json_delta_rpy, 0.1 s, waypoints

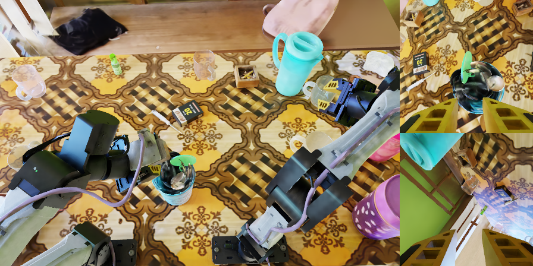R 290 -371 304, 70 37 -61, -71 39 -58, 25. L 156 29 259, 34 -62 -71, -93 -31 -18, 24. Camera -121 -70 878, 49 -1 -87, -3 -100 -1

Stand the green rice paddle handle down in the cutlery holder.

{"done": true}
